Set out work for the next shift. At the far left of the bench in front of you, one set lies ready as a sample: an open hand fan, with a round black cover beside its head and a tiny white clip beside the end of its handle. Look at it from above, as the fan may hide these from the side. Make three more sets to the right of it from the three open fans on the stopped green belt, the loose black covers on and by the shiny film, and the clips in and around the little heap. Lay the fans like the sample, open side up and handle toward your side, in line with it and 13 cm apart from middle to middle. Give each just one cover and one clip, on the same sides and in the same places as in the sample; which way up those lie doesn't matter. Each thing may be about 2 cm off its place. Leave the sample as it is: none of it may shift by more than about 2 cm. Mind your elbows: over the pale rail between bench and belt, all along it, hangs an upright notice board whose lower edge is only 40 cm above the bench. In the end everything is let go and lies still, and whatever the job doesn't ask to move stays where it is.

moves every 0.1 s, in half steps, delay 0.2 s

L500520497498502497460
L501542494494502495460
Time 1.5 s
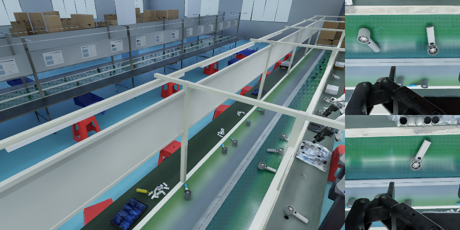C530 R883771710463589527437497422088e990725606 L797769603461588527438497421088e924725522

L502566489491504492460
L499582486490506490460
L497590482488508491460
L494592482488508491466
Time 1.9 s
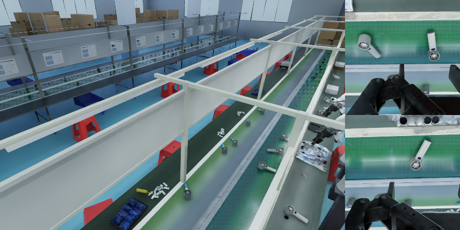C530 R883771710463589527437497422088e990725606 L798775603465590525438497422061e923723522

L492594483490508493475
L491592482490508493485
L491594482490508493494
L490592480488508491500
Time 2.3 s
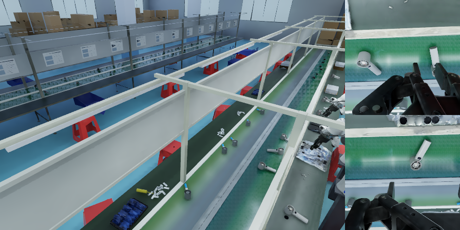C530 R883771710463589527437497422088e990725606 L799789601471593521435497424025e920720524

L490594480488508491500
L490594480488508491500
L490594480488508491500
L490594480488508491500
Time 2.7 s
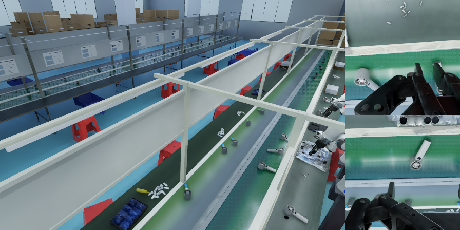C530 R883771710463589527437497422088e990725606 L800803599478596517432497427023e914715527

L490594480488508491500
L490596480488508491500
L490596480487508490500
L490598480487510490500
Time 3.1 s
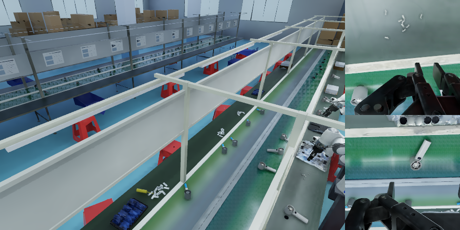C530 R883771710463589527437497422088e990725606 L801817597484598513429498429023e905708532

L490598480487510490500
L488600481489510488500
L491598484489510488500
L490590487490510490500
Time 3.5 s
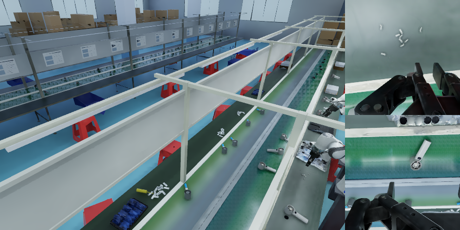C530 R883771710463589527437497422088e990725606 L801829594490599508427498432023e895703539

L488570494492508493500
L485556497494508495500
L482544499495506494500
L483538501496506495500
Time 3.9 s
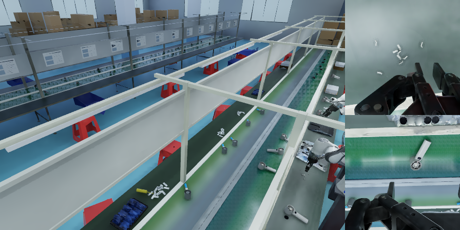C530 R883771710463589527437497422088e990725606 L802842591496600503425499434023e880699548

L484532502498504497500
L485526504
L486518505
L486516505502502499500
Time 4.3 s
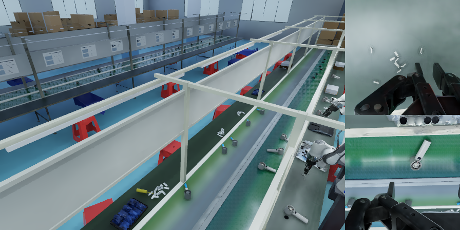C530 R883771710463589527437497422088e990725606 L802849590500600500423500436023e871698554

L488514507500504497500
L486516505
L486516505
L488512507
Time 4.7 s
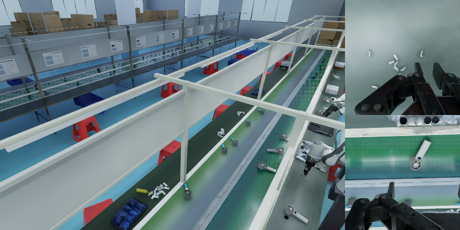C530 R883771710463589527437497422088e990725606 L802852589501600499423500437023e868699557

L489506506
L488502507
L488498507
L489498508
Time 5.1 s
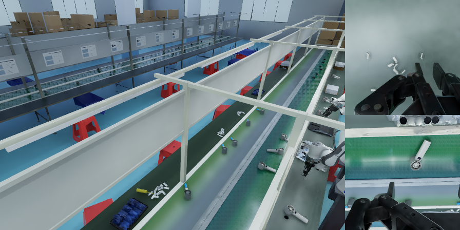C530 R883771710463589527437497422088e990725606 L802854589502600499422501437023e865699559

L489498508
L490498507
L494500505
hold
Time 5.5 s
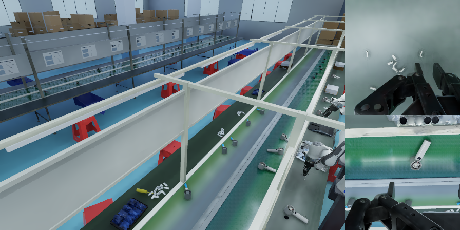C530 R883771710463589527437497422088e990725606 L801854590502600499422501437023e865699560

hold
hold
hold
hold
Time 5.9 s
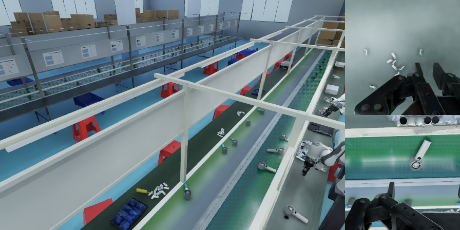C530 R883771710463589527437497422088e990725606 L800854590501600500422501438023e864699560

hold
L503504498
L506508495
L508510494
L512514493
L516516491
L517516492
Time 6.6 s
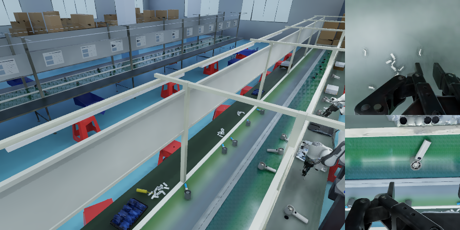C530 R883771710463589527437497422088e990725606 L800855590501600500422501437023e863699561

L518518491
L520518493
L520516493
L521516491
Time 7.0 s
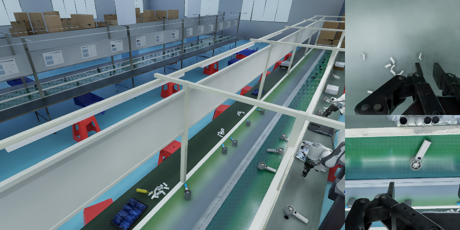C530 R883771710463589527437497422088e990725606 L801857589501600499422501437023e862699562

L520516493
L518514491
L515514493
L514514495
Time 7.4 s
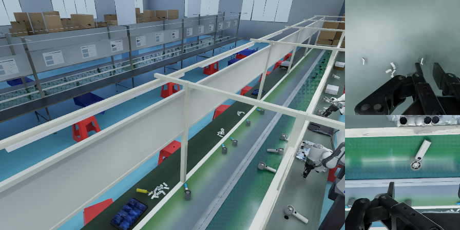C530 R883771710463589527437497422088e990725606 L802859588501600499422501437023e860700563

L513514497
L512512499
L512510499
L509508498
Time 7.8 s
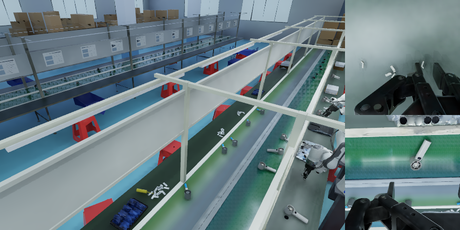C530 R883771710463589527437497422088e990725606 L803860587501600500422501437023e859700565

L509508498
L507508500
L507508500
L506508501
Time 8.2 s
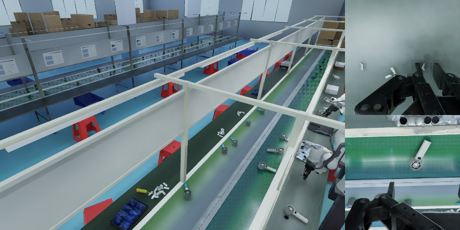C530 R883771710463589527437497422088e990725606 L803862587501600500422501437023e858701567

L506508501
L504508502
L504508502
L504508505
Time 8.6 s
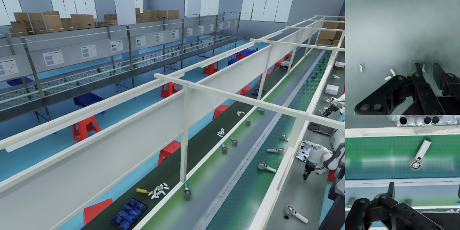C530 R883771710463589527437497422088e990725606 L803863587501600500422501437023e857701568

L502508506
L502508506
L500508507
L500508507
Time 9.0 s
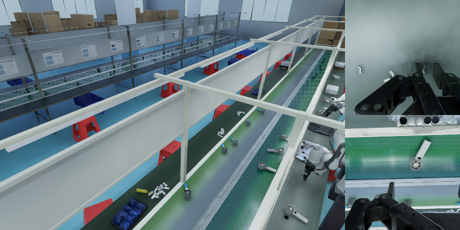C530 R883771710463589527437497422088e990725606 L803864587501600500422501437023e856701569

L500510507
L501510504
L501510504
L500508503
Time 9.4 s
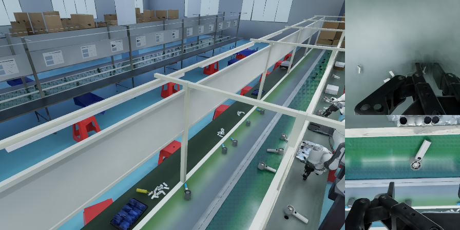C530 R883771710463589527437497422088e990725606 L803865587501600500422501437023e855702571

L500508503
L500508503
L500508503
L498508501
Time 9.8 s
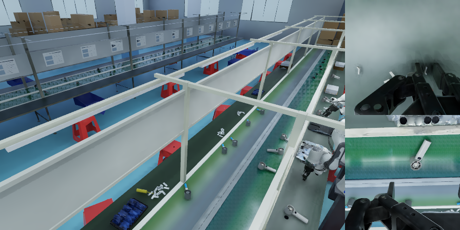C530 R883771710463589527437497422088e990725606 L803866588501600500422501437023e854703573

L500510500
L500500500
L500500500500500500500
hold
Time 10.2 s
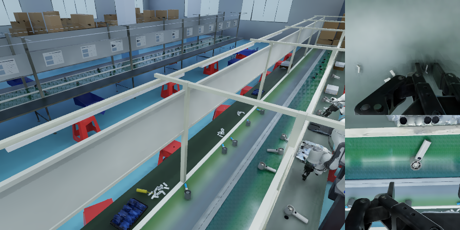C530 R883771710463589527437497422088e990725606 L803866588500600500422501437023e853703573

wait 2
L500502500
hold
L502504499
L502504499500500500478
L502506499500500500478
L503506500499500498481
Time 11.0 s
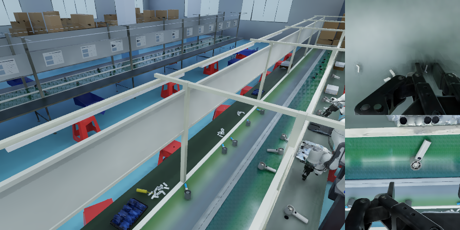C530 R883771710463589527437497422088e990725606 L802866588500600500422500437021e853703573

L504506499499500498490
L504506499
L504506499
L504496499
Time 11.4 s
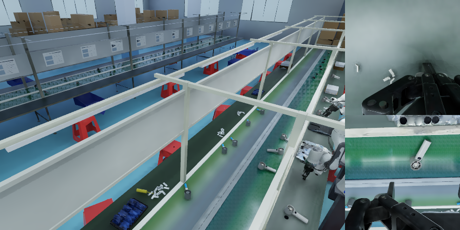C530 R883771710463589527437497422088e990725606 L802866588500600501422500437002e853703573

L504486499
L504470499
L507454502
L510450507
L514448509505496496498
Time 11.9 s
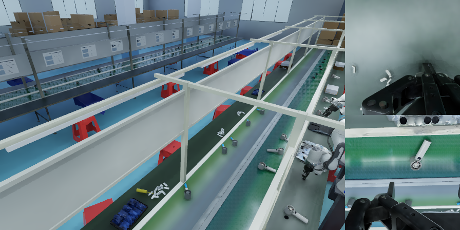C530 R883771710463589527437497422088e990725606 L801865587499600499421498438002e853703572

L519458508505496496498
L522470506505496496498
L522478503
L523484500
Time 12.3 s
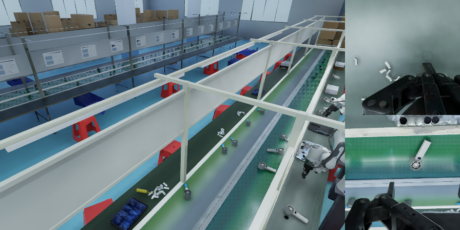C530 R883771710463589527437497422088e990725606 L800861588499600499421499438002e857701567

L522486499
L520486500
L516486501
L511488504
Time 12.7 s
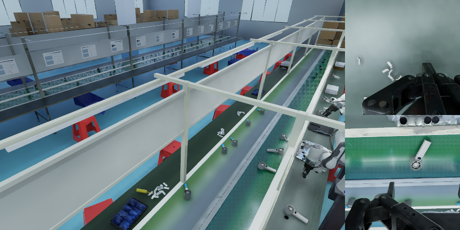C530 R883771710463589527437497422088e990725606 L801860588500600499422499438002e859700565

L506492505
L502496503
hold
hold
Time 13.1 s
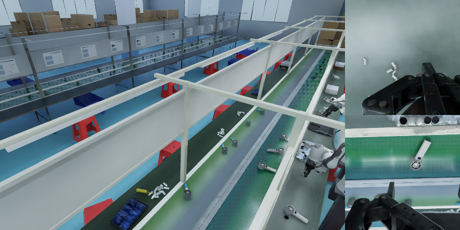C530 R883771710463589527437497422088e990725606 L803858588501600501422501437002e861700562

L497504500
L497504500
L497504500
L497504500
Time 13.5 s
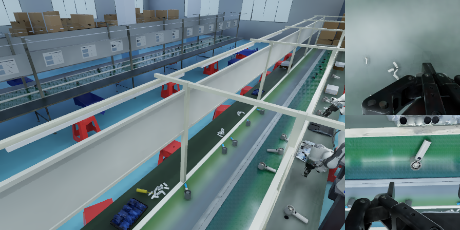C530 R883771710463589527437497422088e990725606 L803858588501600501422501437002e862699562

L496504498
L496504498
L496504498
L496504498
L494502499
L496502501
L494500502
L496500501
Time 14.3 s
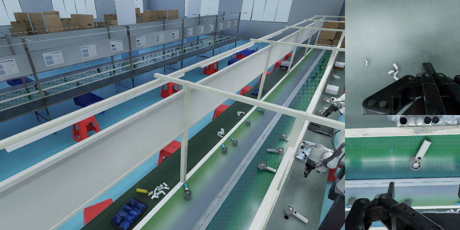C530 R883771710463589527437497422088e990725606 L803858588501600500422501437002e861699562

hold
hold
hold
hold
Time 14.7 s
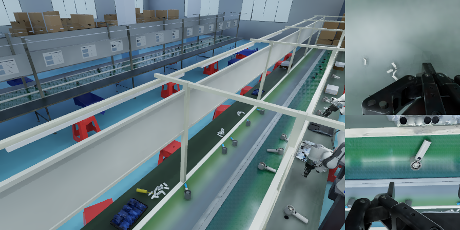C530 R883771710463589527437497422088e990725606 L803858588501600500422501437002e861700562

L489492486
L478484471
L465472451500498500498
L456464436500496500498
L453456425
L453450422
L456448423502500499498
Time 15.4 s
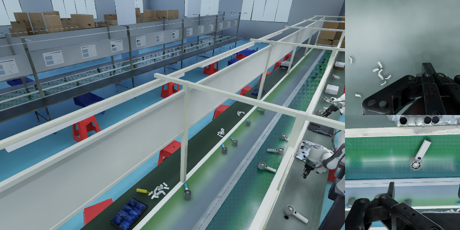C530 R883771710463589527437497422088e990725606 L797857582500600499424499435002e861700560

L459448426502500499498
L459448426502500499498
L460450428503500498498
L459450426503500498498
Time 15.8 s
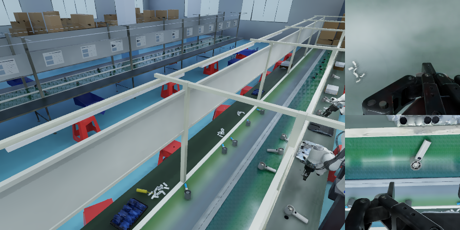C530 R883771710463589527437497422088e990725606 L789851572499600499426499433002e864699555

L459450426500500497498
L459452426500500497498
L459452426500500497498
L460452425
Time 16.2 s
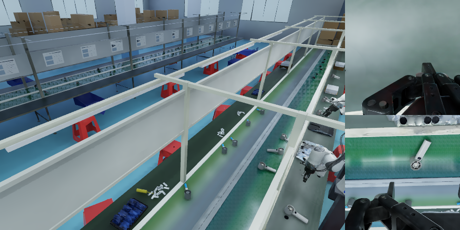C530 R883771710463589527437497422088e990725606 L781845561499600500428499431002e866699552

L460454425502500496498
L460454425502500496498
L459456426502498496498
L458458429
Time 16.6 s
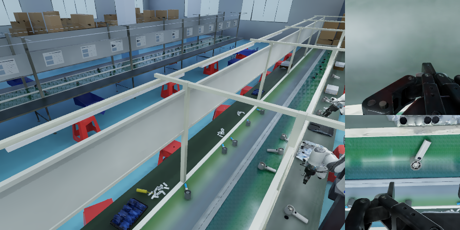C530 R883771710463589527437497422088e990725606 L774839551499600499429498430002e866699551

L457462430502498496498
L455464428
L455464428502498496498
L454464427
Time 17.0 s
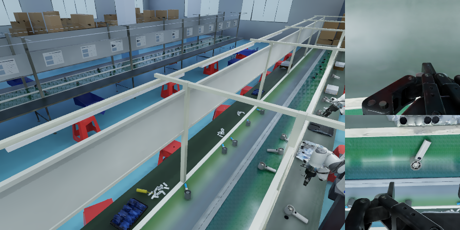C530 R883771710463589527437497422088e990725606 L767832540498600499431498428002e865699550

L454464427504498495498
L454464427504498495498
L454464427502498493498
L454466427
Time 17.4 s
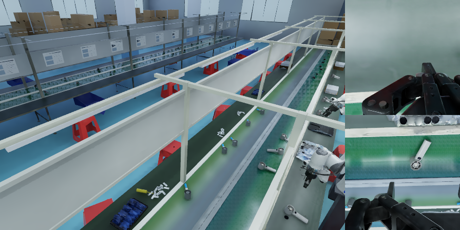C530 R883771710463589527437497422088e990725606 L760827531497600499432498426002e861700551

L451466426501500494498
L451466426502498496498
L451466426
L451466426504498495498
